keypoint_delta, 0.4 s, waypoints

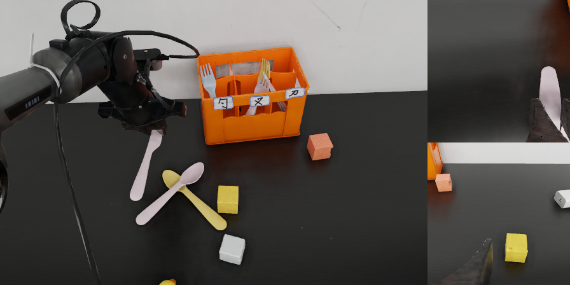R 353 432 157, 10 38 92, 100 -5 -9, 100. L -125 469 448, 13 94 32, 99 -9 -13, 21. Camera 558, -3 75 66, 100 4 0

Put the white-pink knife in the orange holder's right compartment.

R500500500 L524447451539458548552465557
